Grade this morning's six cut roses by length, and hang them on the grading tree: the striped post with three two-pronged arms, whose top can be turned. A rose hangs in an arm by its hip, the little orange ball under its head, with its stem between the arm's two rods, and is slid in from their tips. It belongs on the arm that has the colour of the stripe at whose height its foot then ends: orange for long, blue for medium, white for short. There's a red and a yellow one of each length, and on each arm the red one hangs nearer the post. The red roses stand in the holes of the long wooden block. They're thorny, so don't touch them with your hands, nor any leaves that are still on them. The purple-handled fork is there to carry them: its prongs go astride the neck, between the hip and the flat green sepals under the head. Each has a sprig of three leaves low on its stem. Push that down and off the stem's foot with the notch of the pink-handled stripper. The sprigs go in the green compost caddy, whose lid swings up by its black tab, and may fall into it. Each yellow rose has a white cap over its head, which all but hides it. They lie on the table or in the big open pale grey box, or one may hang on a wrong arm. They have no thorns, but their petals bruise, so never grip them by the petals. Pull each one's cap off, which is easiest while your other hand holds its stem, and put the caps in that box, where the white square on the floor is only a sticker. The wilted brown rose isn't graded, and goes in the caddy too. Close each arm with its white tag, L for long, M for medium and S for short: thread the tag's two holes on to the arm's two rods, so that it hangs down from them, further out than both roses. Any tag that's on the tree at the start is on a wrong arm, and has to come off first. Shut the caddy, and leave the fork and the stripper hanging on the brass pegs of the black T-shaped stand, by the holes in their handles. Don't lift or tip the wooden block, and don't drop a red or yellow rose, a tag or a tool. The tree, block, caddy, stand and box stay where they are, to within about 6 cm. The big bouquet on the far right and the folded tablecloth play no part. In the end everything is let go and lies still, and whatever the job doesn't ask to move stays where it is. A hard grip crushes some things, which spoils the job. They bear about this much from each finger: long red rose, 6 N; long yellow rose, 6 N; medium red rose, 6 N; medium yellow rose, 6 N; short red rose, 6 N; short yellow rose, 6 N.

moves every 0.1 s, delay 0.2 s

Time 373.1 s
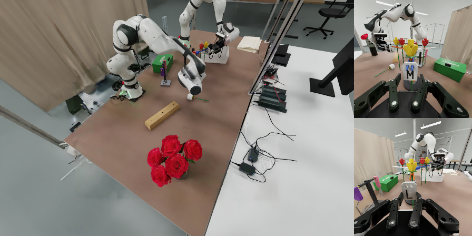C553 R525659492504527596600500496044e434571465 L564660565416528453451498587062e574578689

hold
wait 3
L505499503
L510499505
L517499509
L523497512
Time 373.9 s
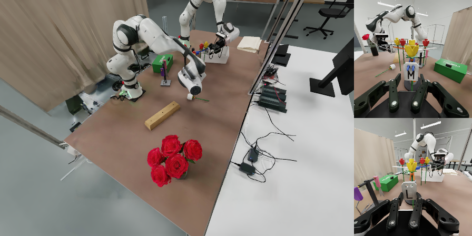C553 R525659492504527596600500496044e434571465 L565660565417527452450498586062e574578689

L529495517
L532495520
L528496519
L522499517499503500500
L512501512499504500500
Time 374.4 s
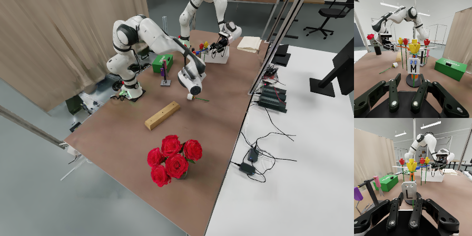C553 R525659492504527596600500496044e434571465 L574660568418527450447498585062e575579691

L505502508499504500500
L501502506500505499500
L501502505500505499500
L501502505500505499500
L501502505499505500500
L501502505500505500500
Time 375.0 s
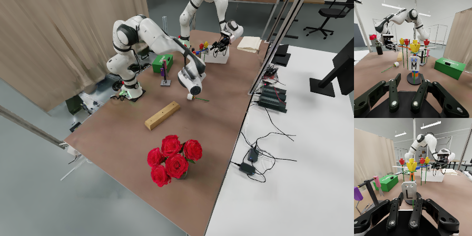C553 R525660492504527596600500496044e434571465 L578659571418527449446498584062e576579692

L501502505500504500500
L501502505500504499500
L501502505500504499500
L501502505500504499500
L501502505500504499500
L501502505500504499500
L501501504499504500500
L501500502
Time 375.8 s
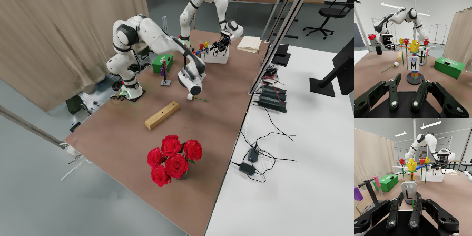C553 R525660492504527596600500496044e434571465 L578660571418528450447498585062e576579692

hold
hold
hold
hold
hold
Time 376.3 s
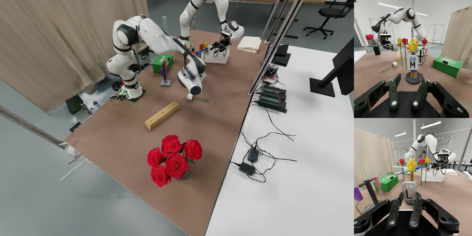C553 R525660492504527596600500496044e434571465 L578660572417527452450499586062e577581692

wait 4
R501500501
R501500502
R502499503
R502499505
R503499506
R504499508
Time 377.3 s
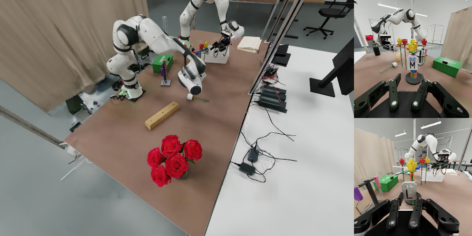C553 R525660492504527596600500496044e434571465 L578660572416527452450499587062e578581692

R505499508
R506499508
R507499507
R507499507
R508500506
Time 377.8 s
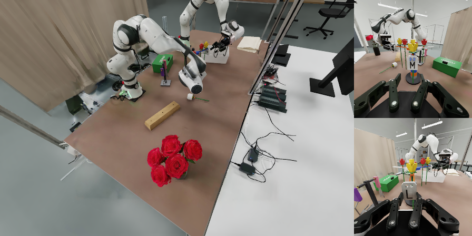C553 R525659495503527596600500497044e434571466 L578660572416527452450499587062e578581692

R508500506
R507501504
R507501503
R506501502
R506501501
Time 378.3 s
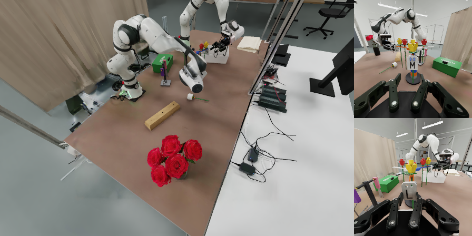C553 R525659496502527596600500498044e435571466 L578660572416527452450499587062e578581692

R506501501
R506501501
R506501501
R506501501
R505501501
R503500502
R501500501
hold
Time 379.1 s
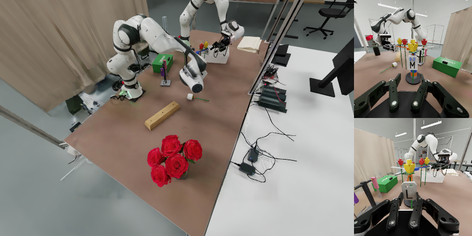C553 R527659496504527596600500496044e435571466 L578660572416527452450499587062e578581692

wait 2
R500500502
R499500503
R499500505
R499500507
R499501508
R498501509
R498501508
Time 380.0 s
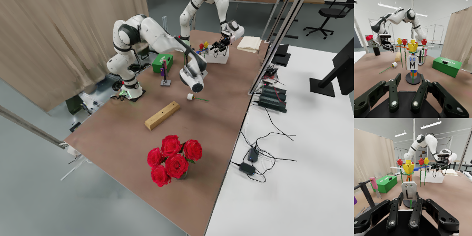C553 R528659498504527596600500496044e435571467 L578660572416527452450499587062e578581692

R498500507
R497500505
R497500503
R497500503
R497500502
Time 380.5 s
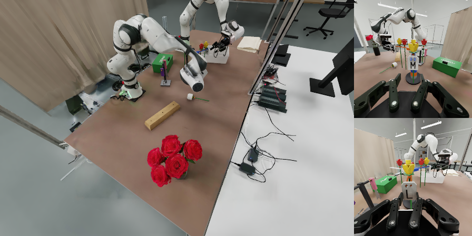C553 R528659500504527596600500496044e435571467 L578660572416527452450499587062e578581692

R497500502
R497500502
R497500502
R497500502
R497500501
R497499501
R498499500
R498499501
R498499501
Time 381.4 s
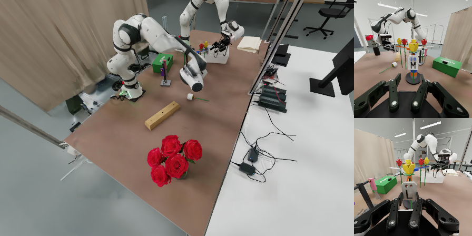C553 R528659500504527596600500495044e435570467 L578660572416527452450499587062e578581692

R498499501
R498499501
R498499500
R498499500
R498499500
R498499500
R498499500
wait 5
R500500501
R500500503
R500500505
R500500507
R501500509
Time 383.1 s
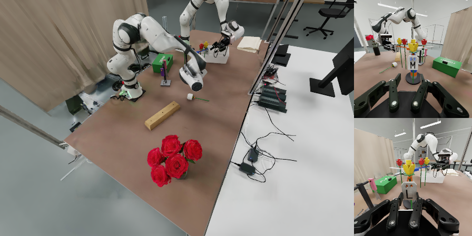C553 R527659501504527596600500495044e434570468 L578660572416527452450499587062e578581692

R501500510
R502500509
R502500507
R503500505
R503500502
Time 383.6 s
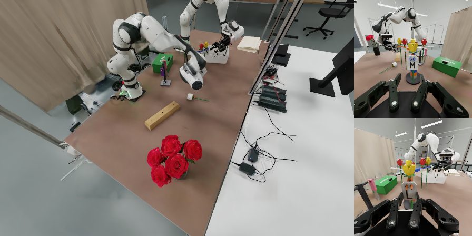C553 R527659504503527596600501497044e434569469 L578660572416527452450499587062e578581692

R503500501
R503500501
R503500501500501500519
R503500501500501500519
R503500500500501500519
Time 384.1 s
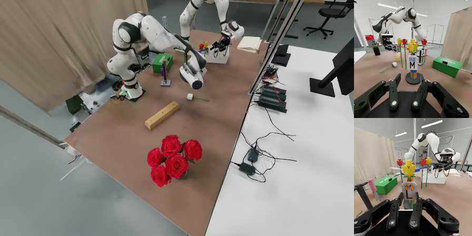C553 R527659504503527596600501497044e434569469 L578660572416527452450499587062e578581692

R502500500500501500513
R502500500
R502499500
R502499500
R502499500
R502499500
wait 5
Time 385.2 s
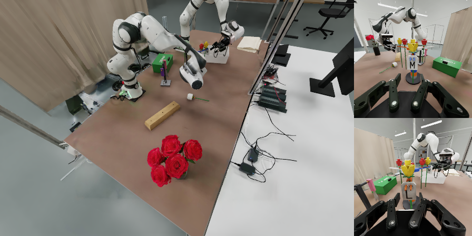C553 R527659504504527596600500496063e434569469 L578660572416527452450499587062e578581692

hold
R500500495
R500500489
R500500480
R500500472
R500500462
R498500456
R498503460500498505468
R499508466500499509468
R502516472498503521469
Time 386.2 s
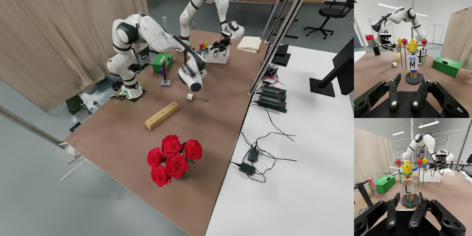C553 R528658495508528596600500492062e433569467 L578660572416527452450499587062e578581692

R503522475496506530487
R505526475494512542500
R508529474492517550500
R508530476491522555500
R508530478490524557500
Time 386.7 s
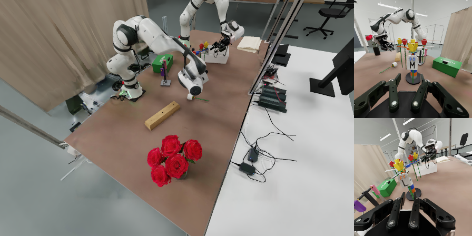C553 R529661485511533594592533478031e434571465 L578660572416527452450499587062e578581692

R506528481491527557500
R504526483491529556500
R502523484491532555500
R500520485491534554500
R498518486492537552500
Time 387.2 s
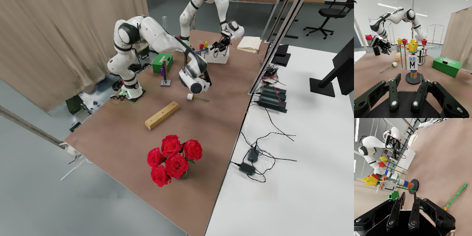C553 R534670479514549586532580449031e436571468 L578660572416527452450499587062e578581692

R496517487493539551500
R494517488494541549500
R493517488494542548500
R494518488495544546500
R494518488495546545500
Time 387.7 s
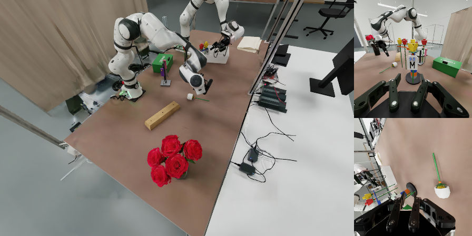C553 R537675474518565574448570451031e435568474 L578660572416527452450499587062e578581692

R495518488495548542500
R495518488496549541500
R495518488496551538500
R496518488497552536500
R496519488497553534500
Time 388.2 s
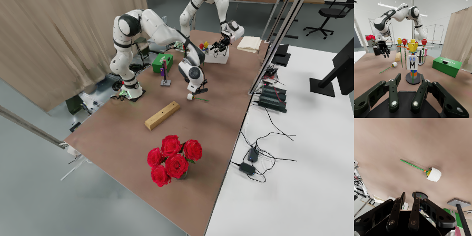C553 R538681470521578559403524504031e434566479 L578660572416527452450499587062e578581692

R497520489498554532500
R498521489498555529500
R498522489498556528500
R499522489499555525500
R500523489499554522500
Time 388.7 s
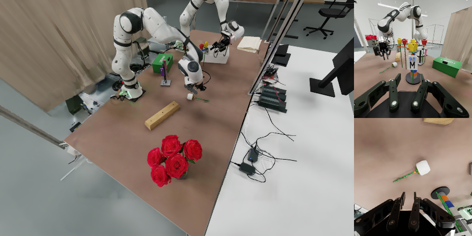C553 R540688467524588542431485571031e434565485 L578660572416527452450499587062e578581692

R501523489498548518500
R502524489498542515500
R502522490497532512500
R502519490497525510500
R502516491497518508500
